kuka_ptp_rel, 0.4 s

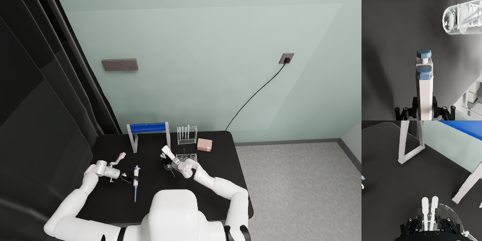R joints 50 25 -67 -100 62 42 -26, 507 84 160, 64 56 -53, 70 -71 10, 23. L joints -55 73 70 -85 -104 68 -20, 379 286 92, 3 -68 -73, -5 -73 68, 25. Camera -87 -31 1228, 66 0 -75, -2 -100 -1

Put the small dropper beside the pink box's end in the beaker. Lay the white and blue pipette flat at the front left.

R: PTP_REL {A1 1.04, A2 1.24, A3 4.09, A4 -3.58, A5 4.82, A6 3.42, A7 -1.19}
R: GRIP(23.7)
L: PTP_REL {A1 -1.76, A2 -3.12, A3 7.63, A4 5.27, A5 7.70, A6 -2.19, A7 -10.57}
L: GRIP(14.0)
